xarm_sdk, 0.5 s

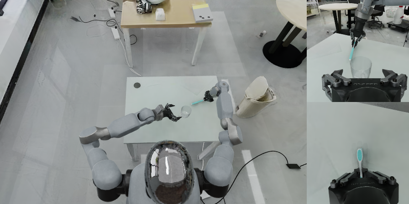R 665 -408 11, 24 11 -97, -92 -31 -26, 6. L 505 -161 136, 36 -79 -50, -91 -42 0, 101. Camera -82 50 1322, 49 -2 -87, -3 -100 1
right.set_servo_cartesian([664.7, -407.8, 11.1, -164.9, 1.8, -70.9])
right.set_gripper_position(46)
left.set_servo_cartesian([504.8, -160.9, 135.6, 179.6, -59.8, -65.1])
left.set_gripper_position(844)

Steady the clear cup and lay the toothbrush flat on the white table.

right.set_servo_cartesian([660.7, -409.6, 39.9, -165.1, 2.0, -70.8])
right.set_gripper_position(419)
left.set_servo_cartesian([505.3, -160.7, 136.1, 179.7, -59.9, -65.2])
left.set_gripper_position(850)
